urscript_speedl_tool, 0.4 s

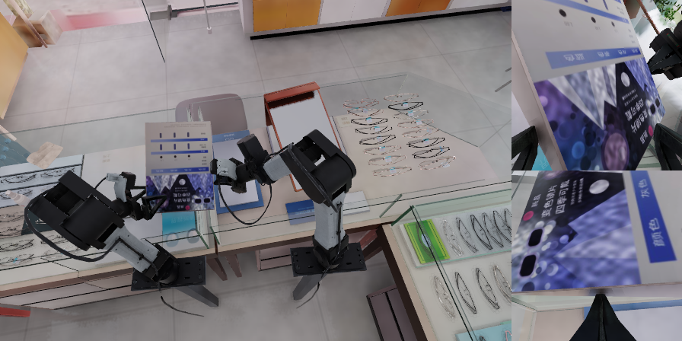R -144 850 431, -84 54 -2, -10 -11 99, 0. L -334 810 376, 64 43 63, 77 -41 -50, 98. Camera 1090, -2 87 49, 100 2 0

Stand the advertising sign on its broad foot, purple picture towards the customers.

speedl(in_tool([0.007, 0.008, -0.009, 0.01, -0.01, 0.09]), a=5) # right
rq_move(255) # right
speedl(in_tool([0.021, 0.000, -0.007, 0.00, -0.02, -0.06]), a=5) # left
rq_move(0) # left
